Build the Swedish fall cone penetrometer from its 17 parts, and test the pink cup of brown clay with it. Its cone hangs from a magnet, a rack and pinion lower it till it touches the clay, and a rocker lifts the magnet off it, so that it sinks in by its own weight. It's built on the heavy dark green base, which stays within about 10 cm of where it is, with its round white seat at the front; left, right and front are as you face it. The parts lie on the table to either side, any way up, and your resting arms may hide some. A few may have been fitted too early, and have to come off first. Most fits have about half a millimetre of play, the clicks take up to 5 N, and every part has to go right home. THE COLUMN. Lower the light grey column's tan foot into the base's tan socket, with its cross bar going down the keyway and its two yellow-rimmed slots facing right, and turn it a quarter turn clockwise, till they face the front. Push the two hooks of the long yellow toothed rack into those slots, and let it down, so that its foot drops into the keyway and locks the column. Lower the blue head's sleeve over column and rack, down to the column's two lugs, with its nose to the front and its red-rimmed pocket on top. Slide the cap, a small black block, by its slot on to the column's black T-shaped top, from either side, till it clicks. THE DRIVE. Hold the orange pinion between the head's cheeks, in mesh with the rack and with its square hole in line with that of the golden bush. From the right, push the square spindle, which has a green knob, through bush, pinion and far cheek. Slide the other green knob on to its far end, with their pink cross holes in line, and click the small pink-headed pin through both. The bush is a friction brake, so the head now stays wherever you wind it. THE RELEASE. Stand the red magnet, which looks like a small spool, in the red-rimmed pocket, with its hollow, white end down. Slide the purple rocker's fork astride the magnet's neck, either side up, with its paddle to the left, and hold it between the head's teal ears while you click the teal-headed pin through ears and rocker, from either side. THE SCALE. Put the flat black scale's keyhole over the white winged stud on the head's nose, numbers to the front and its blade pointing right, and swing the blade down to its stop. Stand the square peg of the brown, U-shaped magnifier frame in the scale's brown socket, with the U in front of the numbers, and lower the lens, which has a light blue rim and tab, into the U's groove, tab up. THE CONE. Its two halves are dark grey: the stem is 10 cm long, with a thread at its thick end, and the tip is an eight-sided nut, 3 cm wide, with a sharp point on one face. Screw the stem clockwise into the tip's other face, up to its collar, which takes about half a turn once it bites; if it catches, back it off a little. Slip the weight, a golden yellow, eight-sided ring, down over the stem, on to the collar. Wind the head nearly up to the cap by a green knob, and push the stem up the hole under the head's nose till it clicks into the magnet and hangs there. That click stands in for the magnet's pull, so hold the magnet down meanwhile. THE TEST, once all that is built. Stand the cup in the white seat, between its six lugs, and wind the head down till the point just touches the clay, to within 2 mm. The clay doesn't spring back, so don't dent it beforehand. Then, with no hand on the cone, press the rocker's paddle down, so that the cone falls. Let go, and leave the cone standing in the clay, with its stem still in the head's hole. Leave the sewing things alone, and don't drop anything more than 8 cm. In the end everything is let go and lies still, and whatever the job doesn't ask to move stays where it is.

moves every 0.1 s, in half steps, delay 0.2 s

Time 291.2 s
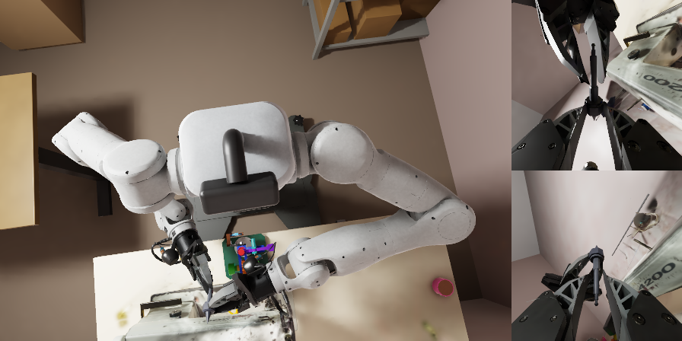C581 R475693201552455427477575438026e390685297 L472687192409507458533573441028e603666249

R486514518
R479518524
R475524530
R473526531
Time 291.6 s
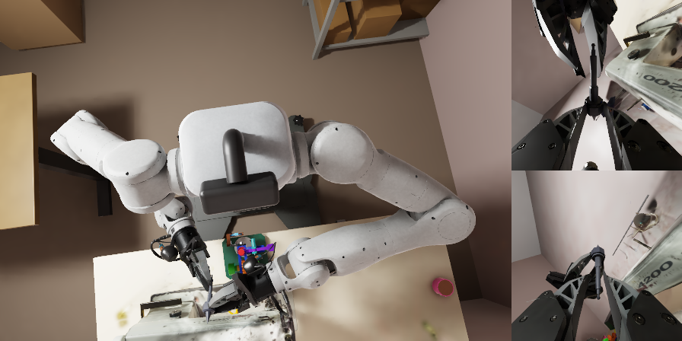C581 R473694203552455427477574437026e390684298 L472687192409507458533573441028e603666249

R479522524e507486526
R484518517e509490524
R484520509504502511524
R483526503508502520524
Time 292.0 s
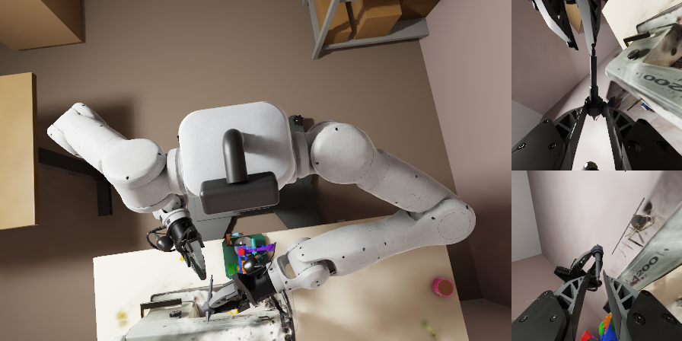C581 R469698209552455427477574437026e389680301 L472687192409507458533573441028e603666249

R477536503510502539514
R468550506513502556500e467414503
R461558508515498564500e472402504
R456560507515496566500
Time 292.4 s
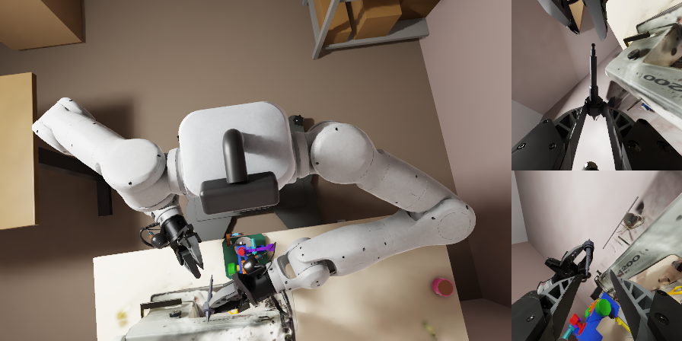C581 R465705210559471424460571442050e385671302 L472687192409507458533573441028e603666249

R457560509512490568500
R457562509512488568500
R456560507513484566500
R456558507513480564500
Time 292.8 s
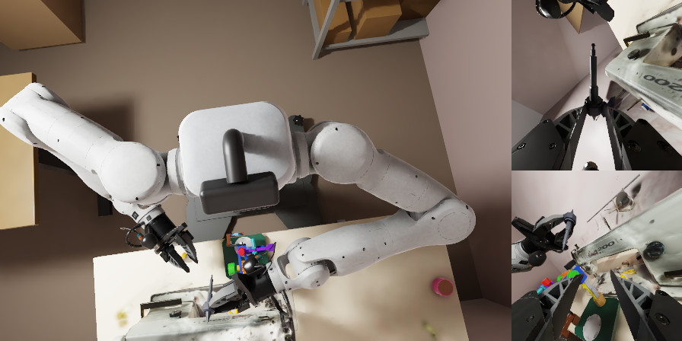C581 R457718212567510426433550446050e381652302 L472687192409507458533573441028e603666249

R456558505511474564500
R456558505512472562500
R456556503512468560500
R458556504514464558500
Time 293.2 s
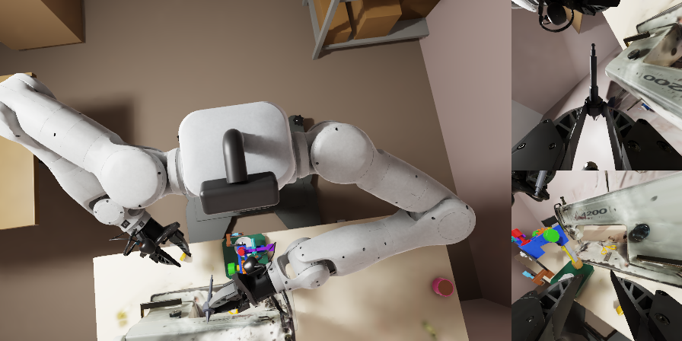C581 R448732214564548440425522437050e381642301 L472687192409507458533573441028e603666249

R459556502516460552500
R463554502516458548500
R470552498513466537500
R483548494511474527500
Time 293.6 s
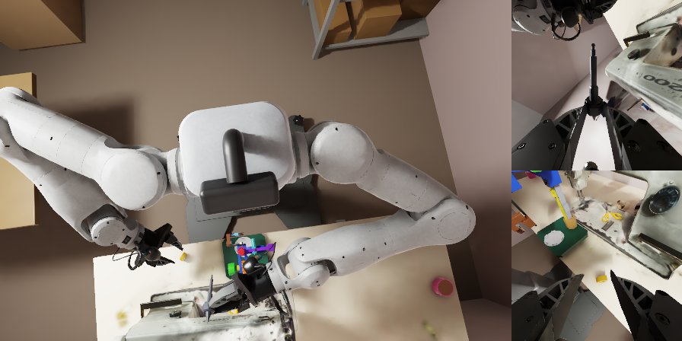C581 R441743216553575461437504422050e378640294 L472687192409507458533573441028e603666249

R493538494507486516500
R504524493501494504500
R501512496
R498504498
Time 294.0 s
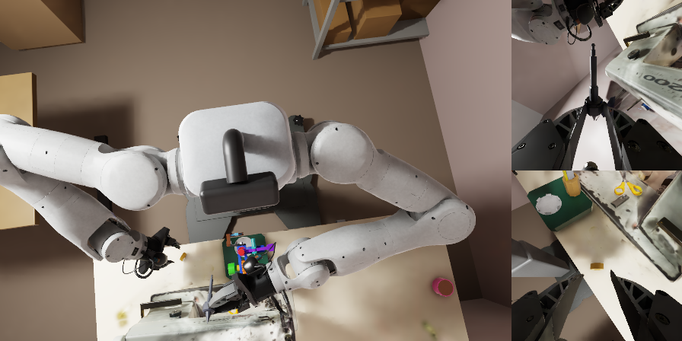C581 R437753215542588476453498412050e374643281 L472687192409507458533573441028e603666249

hold
hold
R501504496
R503510495502500498500
R509520494503500496500
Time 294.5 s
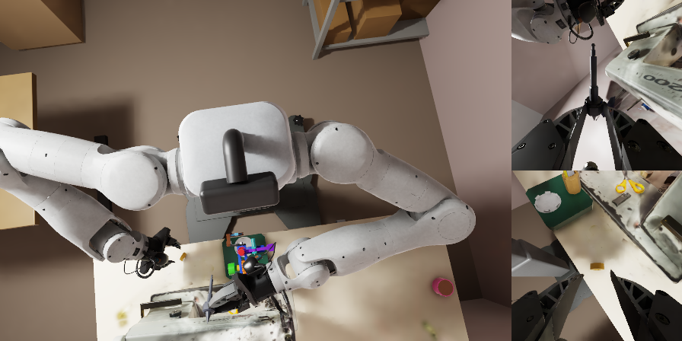C581 R437754215542588477454499411050e373644279 L472687192409507458533573441028e603666249

R512528490503498496500
R512532492
R512530490
R509524494
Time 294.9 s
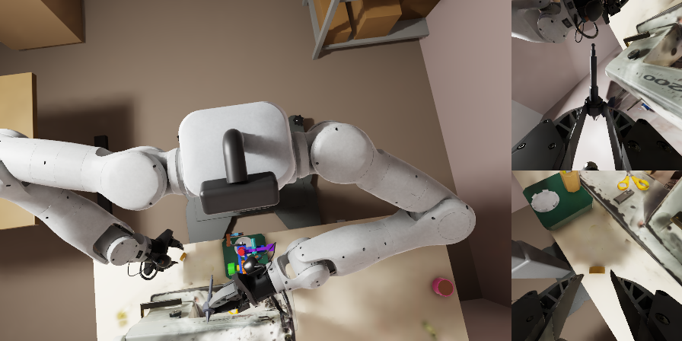C581 R439758214544587478454501411050e373646274 L472687192409507458533573441028e603666249

R507518495
R505510497
R502506498
hold
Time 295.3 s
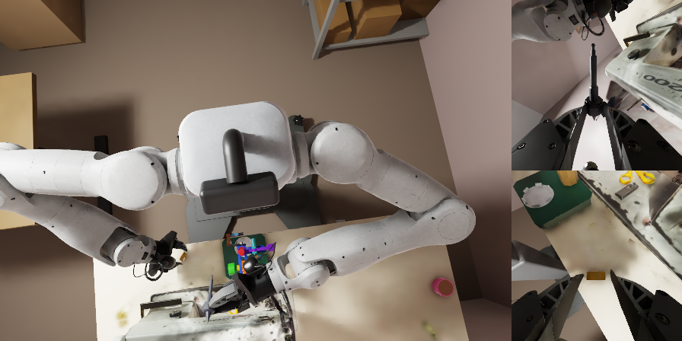C581 R441763213544587479454501411050e372649268 L472687192409507458533573441028e603666249

hold
R500500498500502498460
R500500498500502498460
R500500500500500500464
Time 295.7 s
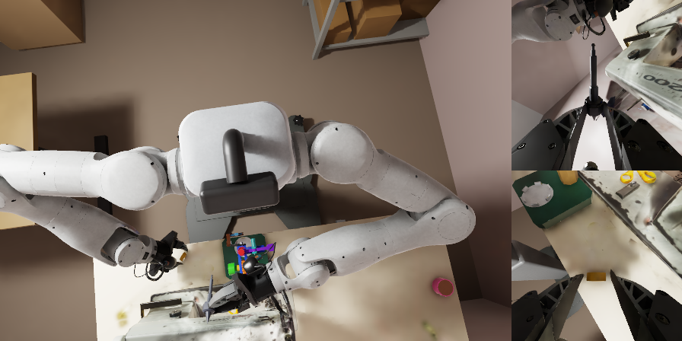C581 R441763213544587479454501411043e372649267 L472687192409507458533573441028e603666249

R500500500500500500473
R500500500500500500473
R500500500500500500473
hold
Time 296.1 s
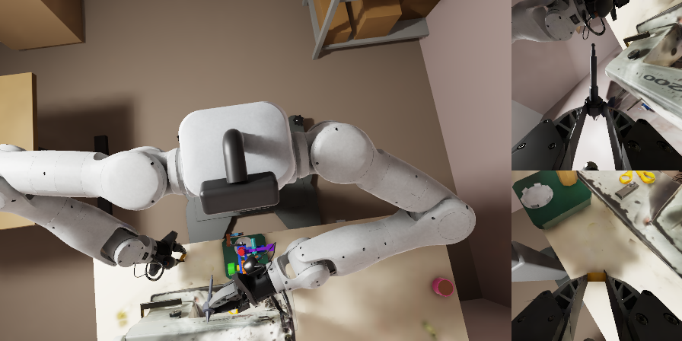C581 R441763213544587479454502411028e372649267 L472687192409507458533573441028e603666249

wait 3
R500494500 L505502503512502502490
R500486498 L513504507522504505490
R500468502 L529506510540506504490
R501454506 L538510514558508506490
R497448532 L546508516568506506490
R494446556 L548510514573504505490
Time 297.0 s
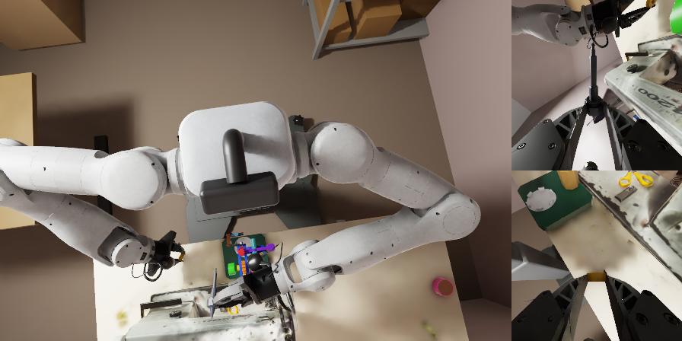C581 R440760213544587479454502411028e373647272 L475689195407513465528587459028e606664252

R491454582 L550510515573500501490e515488536
R491462592 L552512515574500499490e511492533
R495474574 L549512519574498497490
R497482554 L550514515573494493490
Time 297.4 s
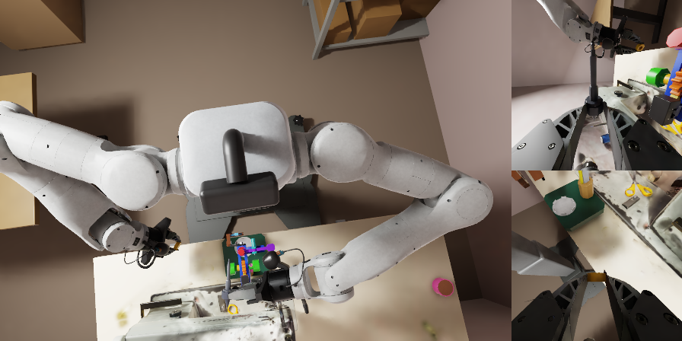C581 R438750225544587478454501411028e376640288 L484692200406527480525596510028e609660259

R501490527 L550510517572492489490
R502498511 L550514517572492487490
L549512519573490485490
L549512519571486482490e501500504
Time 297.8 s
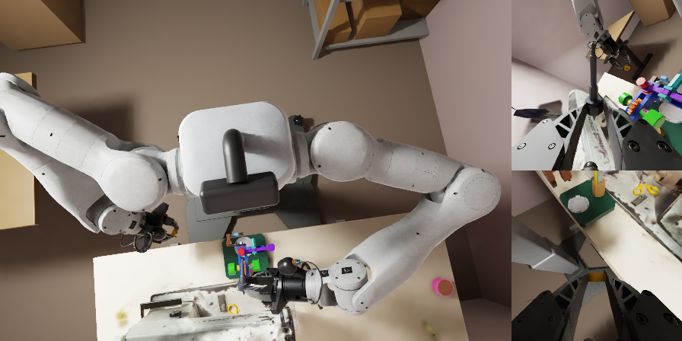C581 R437747234544587478454501411028e381633297 L492695204408538493528578555028e610657262

L547512518570484480490e500504502
L545512520570484478490
L543512519564484477490
L539508516558484475490
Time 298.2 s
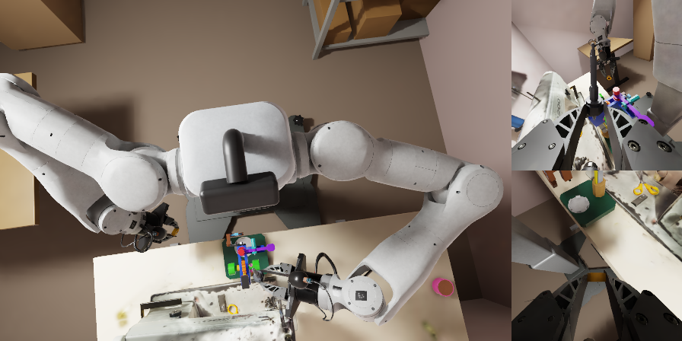C581 R438747234544587479454501411028e381633297 L503699210415551511528527592028e611655262

L528508512543488482490
L517504506525492489490
L507502504512496492490
hold
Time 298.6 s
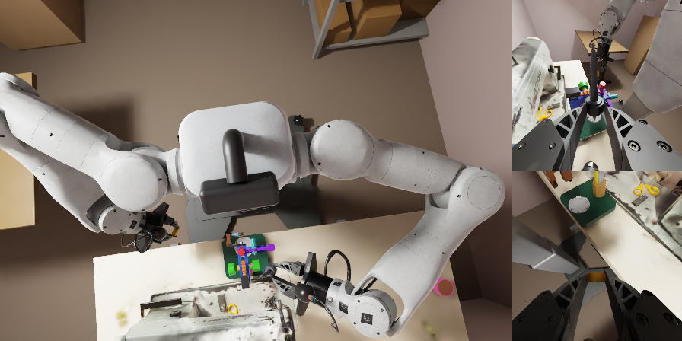C581 R438747235544587479454502411028e381633297 L510701213421557523519488597028e610654261

hold
hold
R496498497498498502490e500498500
R493498486493494505490e499498496
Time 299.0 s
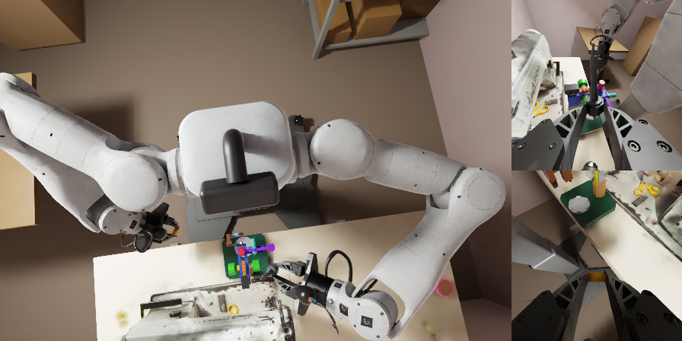C581 R438747235544587479454502411028e381633297 L511701213422558523517484597028e610654260

R486496470488488510490e495498487
R483494456481482514490e492496480
R480490441474476517490e491496474
R482482429467470520490e488494469
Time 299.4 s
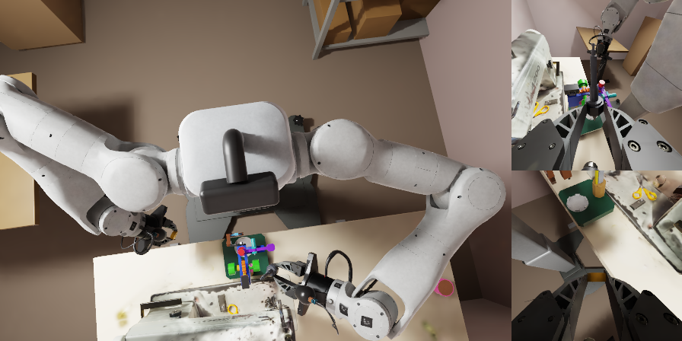C581 R437747232542588477458496409028e380632296 L511701213422558523518484597028e610654260

R487474414461466520490e487494463
R502464404457460520490e486498458
R517452397451456518490e487500454
R539440394445452517490e488502450
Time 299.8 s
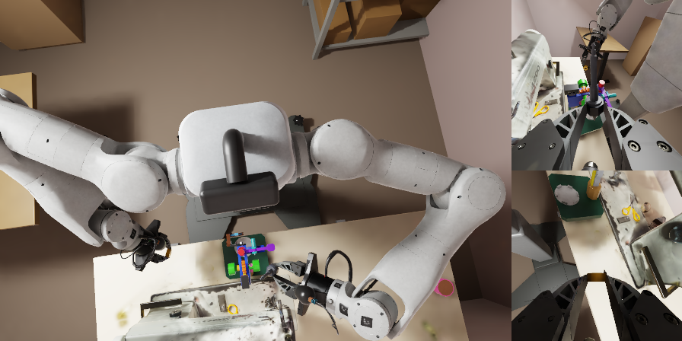C581 R434742215537585462484466407028e378631289 L511701213422558524518484597028e610654260

R560428398444448515490e487506446
R581416405441444510490e489510445
R599406417437442507490e489514445
R613398438436440505490e491518445
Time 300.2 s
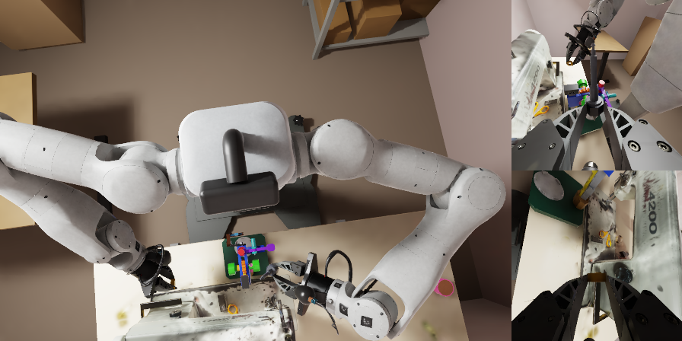C581 R442731196543573447517436425028e375632280 L511701213422558524518484597028e610654260

R625388459436438501490e493522445
R628384482437438497490e495526448
R628384504436438495490e496532450
R619388525436440493490e498536453
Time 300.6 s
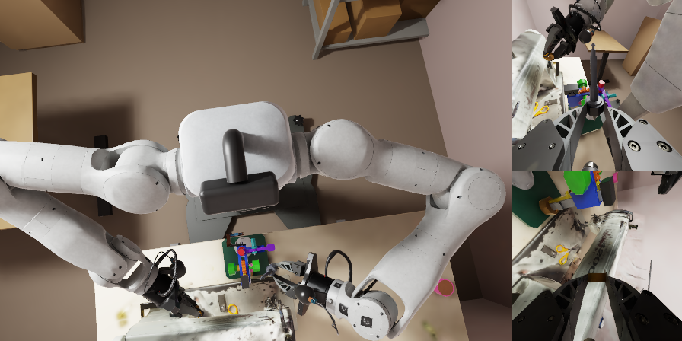C581 R469707183570545444543411483028e373636268 L511701213422558524518484597028e610654260

R606392541439444491490e501538457
R589400551440448492490e502540462
R574408558440450492490e503542466
R559420559442454494490e504542470
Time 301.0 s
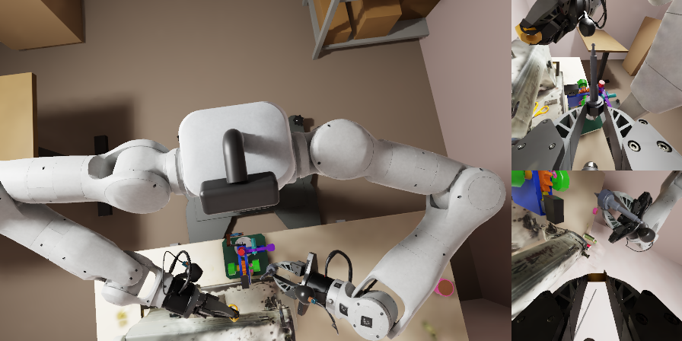C581 R493684191592519466533415542028e373644258 L511701213422558524518484597028e610654260

R544432554444462494490e505542475
R529442549446466497490e506540481
R516456542449472498490e507544487
R508468530455478499490e506546493
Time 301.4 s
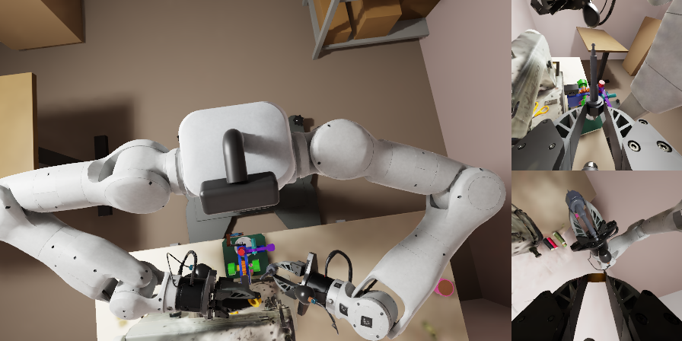C581 R505669204600507493510441580028e374652253 L511701213422558524518484597028e610654260

R501480523461482502490e507542495
R498482512463488502490e507536497
R493486505467492501490e506532501
R492492500471494502490e506528501
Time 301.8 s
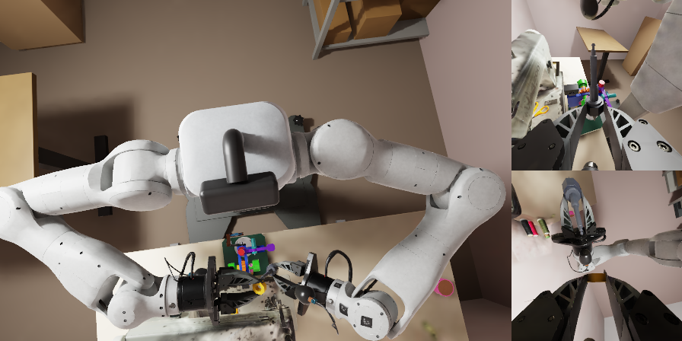C581 R507664211599508507496466594028e375660251 L511701213422558524518484597028e610654260

R491496494477496503490e506522501
R491496492481498502490e504518501
R493498492487500501490e504514503
R495498493494502501490e502508502
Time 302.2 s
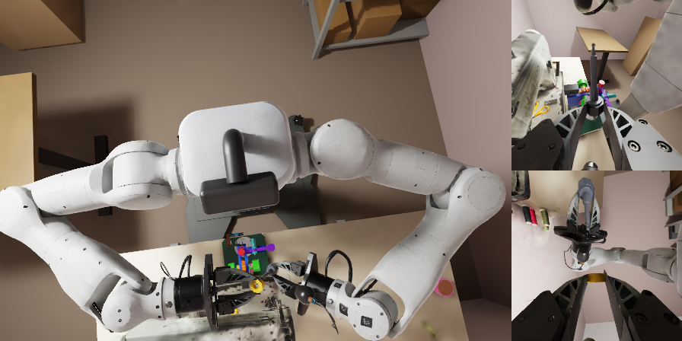C581 R505663212599512511491486599028e376666251 L511701213422558524518484597028e610654260

R499498496e500502500
hold
hold
hold
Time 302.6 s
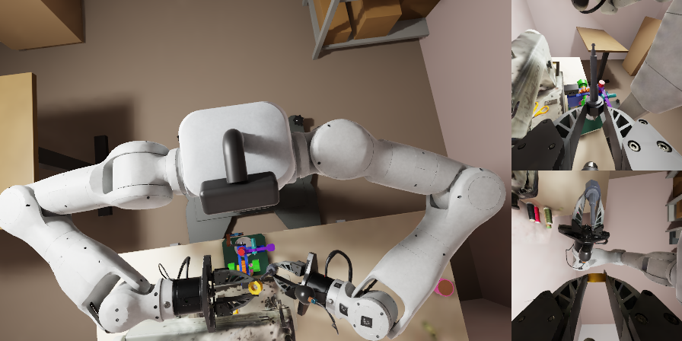C581 R505663211599513510491492599028e377668252 L511701213422558524518484597028e610654260

hold
R500512498
R500526500
R502546500
R502558498
R506554501
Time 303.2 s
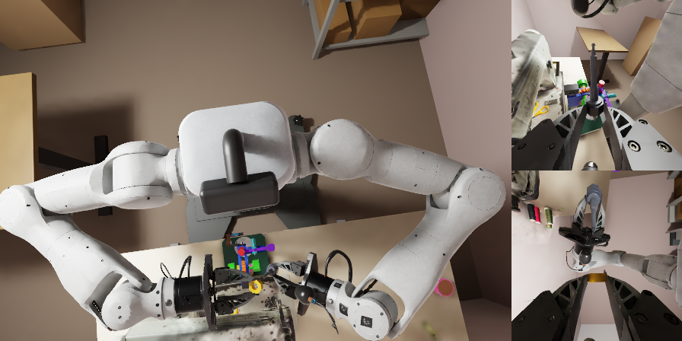C581 R505666211599513509492493599028e377668252 L511701213422558524518484597028e610654260

R508548502
R508532502
R506520501
R504508499
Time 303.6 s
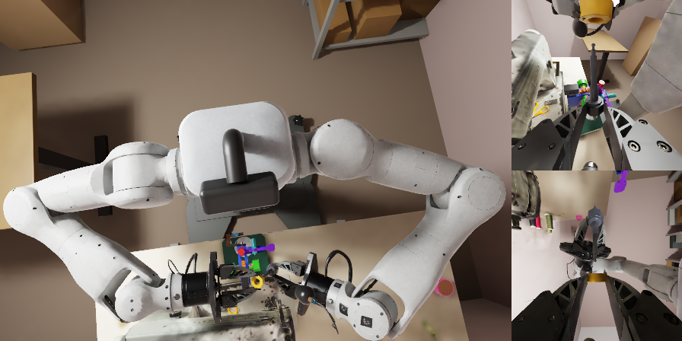C581 R506676212599513510491493599028e378672253 L511701213422558524518484597028e610654260

hold
hold
hold
hold
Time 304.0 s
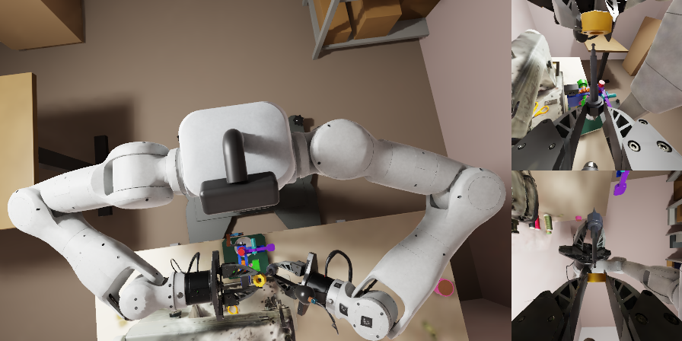C581 R507678212599513510491492599028e378674253 L511701213422558524518484597028e610654260

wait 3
R500502500
R500506500498502502490
R504516501
R507522506500504502490
R511532506
R514538509
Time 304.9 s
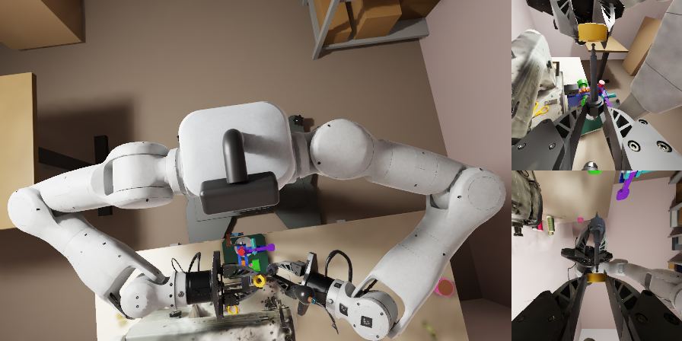C581 R507679211599514508493494600028e378674253 L511701213422558524518484597028e610654260

R517540506
R518540504
R515534505
R511526504
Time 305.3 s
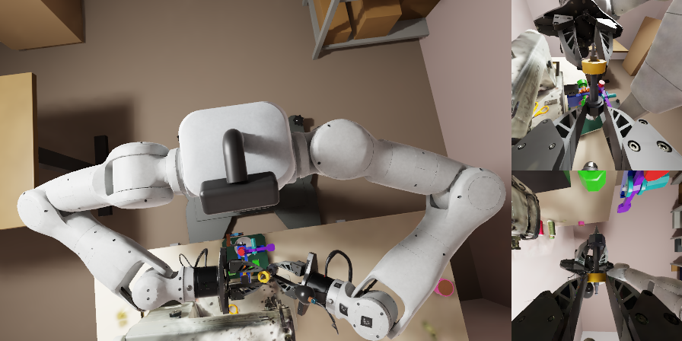C581 R510688212599515507494493600028e380679254 L511701213422558524518484597028e610654260

R508520502
R508516502
R506510501
R504506501
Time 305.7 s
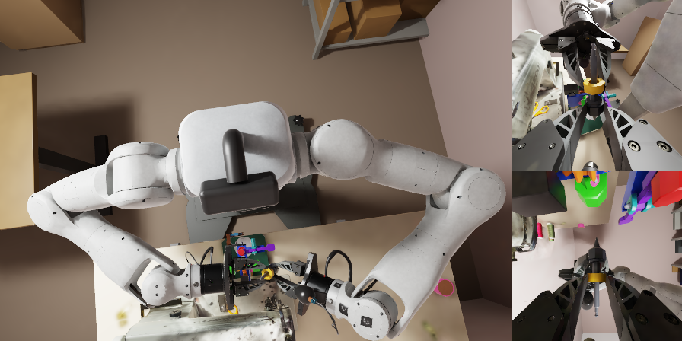C581 R512693213599515507494493600028e382682254 L511701213422558524518484597028e610654260

hold
hold
hold
hold
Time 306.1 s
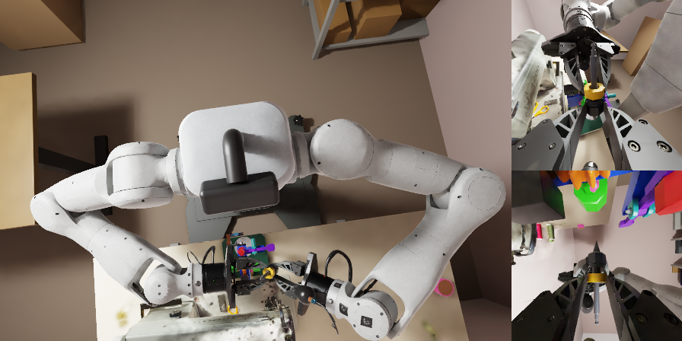C581 R513695213599515507494493600028e383684254 L511701213422558524518484597028e610654260

R500500500500500500517
R500500500500500500517
R500500500500500500514
hold
R494500499
R490500498
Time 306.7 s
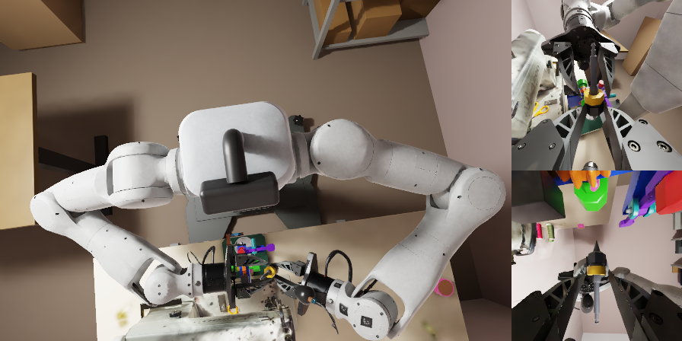C581 R513694213599515507494493600043e383684254 L511701213422558524518484597028e610654260

R478498497
R468496497
R460498498
R457498499
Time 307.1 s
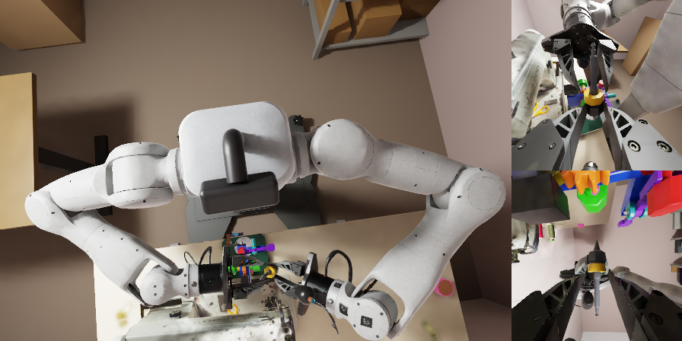C581 R510694212599514507494493600043e381680255 L511701213422558524518484597028e610654260

R465500499
R476500497
R485502501494498509460 L511494506
R491504504488494516460 L523486515
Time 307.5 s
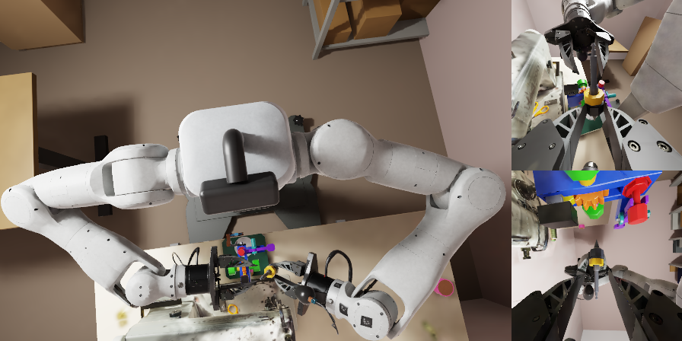C581 R503693212599514507494493600043e377671257 L511701213422558524518484597028e610654260

R494504511477486530471 L547470528
R491504512467480542491 L566460536
R491500512462474545500 L574460538
R493498515462468545500 L573462540498500500490
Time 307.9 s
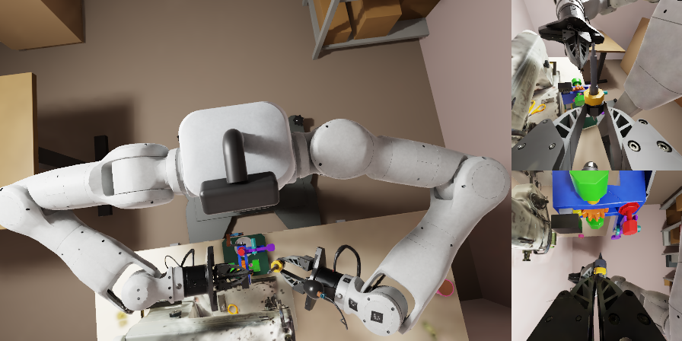C581 R501695213596527510490500599000e376666255 L515698217422558525519483597028e612652265

R495496513464464546500 L552494533497508504490
R495494513464462544500 L530526523495514505490
R493494513469458542500 L503570517498520510490
R491498514472456545500 L481594510497524516490
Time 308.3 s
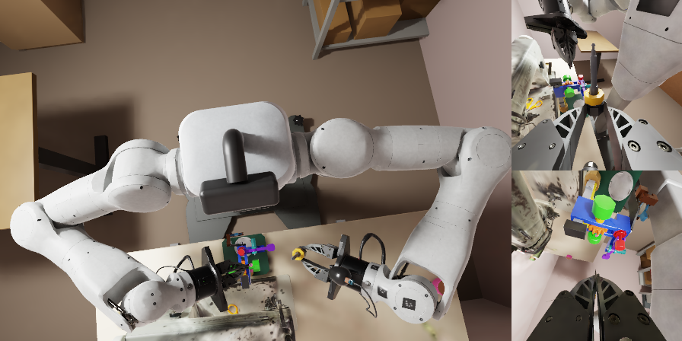C581 R498697217573566518461518590000e383673241 L529693226422557527524486596028e613650278

R492500511476456546500e570442382 L468606516499520522490
R491502512478454545500e561386394 L465606519501516525490
R488504508482452545500 L468604526501510525490
R482504506484450548500 L468598528503504525490e485562476
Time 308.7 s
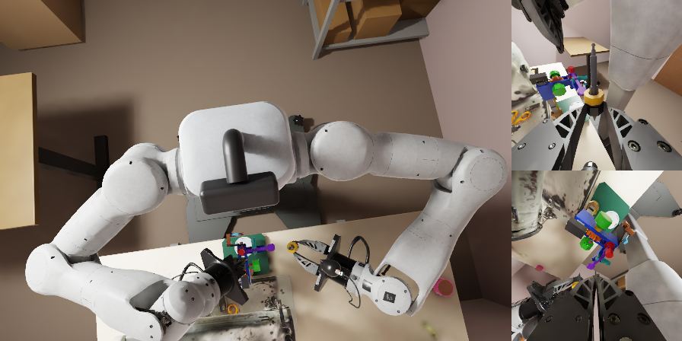C581 R496698220541588523429515569000e397667218 L525710228420548536539495592028e612655271

R485512505489458543500e580362451 L471592529505498524490e484564487
R485518501493468535500 L470588528506494522490
R492530500495482522500 L460580516505494515490
R496538501498492510500 L451572502506494511490
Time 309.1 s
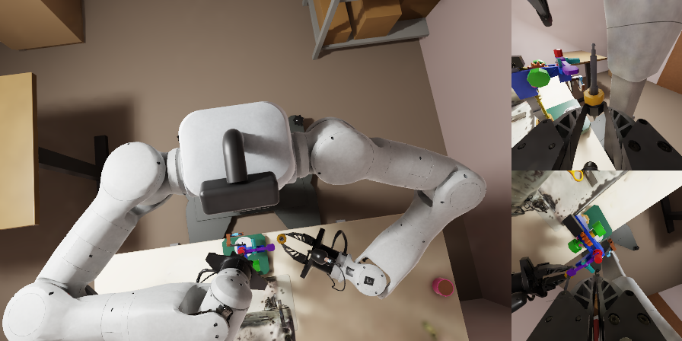C581 R493700223505597523409495542000e410641205 L519729232414533538541503591028e609666265

R497532504e510474502 L435560478503498507490
R497524504e505462505 L426556464
R495510497 L419544458
R498504502 L422540461e445560462
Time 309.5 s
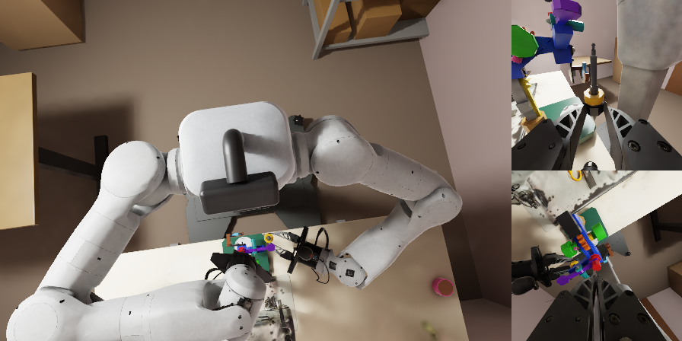C581 R492706223498597522407490536000e416635203 L508742230410527535538504593028e603677258

L434526472e454550476
Re506460509 L443514482
Re506452511 L463508490
R495500497 L477502495
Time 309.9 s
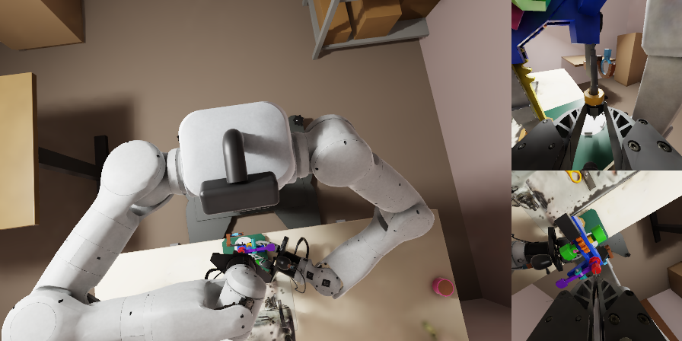C581 R492707223497598522407489536000e416632203 L495749223411527536538504592028e594686250

L491502496
Re503480505
Re503478507
hold
